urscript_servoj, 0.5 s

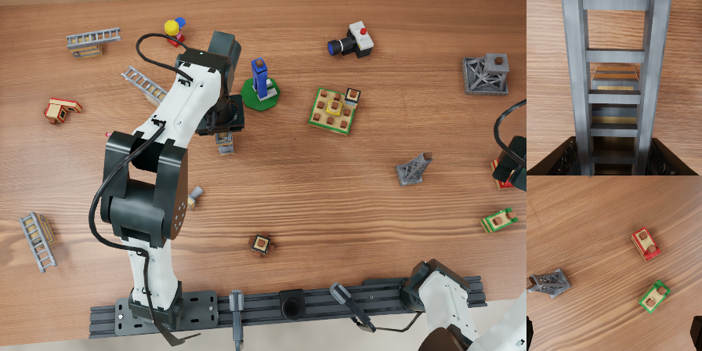R joints -39 57 78 -79 -6 -10, 173 -378 276, 47 -24 -85, -48 -88 -1, 95. L joints -19 117 89 -61 2 -21, 368 121 70, 2 -1 -100, 4 -100 1, 31. Camera -4 50 883, 31 -1 -95, -7 -100 -1
servoj([-0.6874, 0.9998, 1.3638, -1.3775, -0.0987, -0.1778]) # right
rq_move(0) # right
servoj([-0.3371, 2.0390, 1.5613, -1.0697, 0.0337, -0.3628]) # left
rq_move(171) # left

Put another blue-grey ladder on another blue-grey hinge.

servoj([-0.3458, 2.0484, 1.5493, -1.0538, 0.0305, -0.3711]) # left
rq_move(214) # left
